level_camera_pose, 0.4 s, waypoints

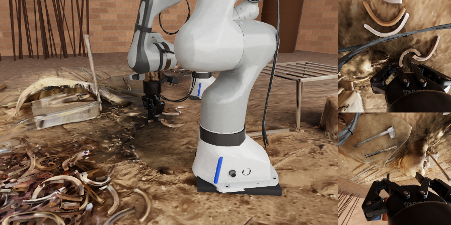R -168 -24 1381, -50 86 2, -4 0 -100, 88. L -70 365 910, 0 100 0, 61 0 -79, 33. Camera 383, 0 35 94, 100 0 0
R458494595450586502496500400088 L483591478500600500561500421033

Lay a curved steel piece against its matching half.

L482592478500600500561500421032
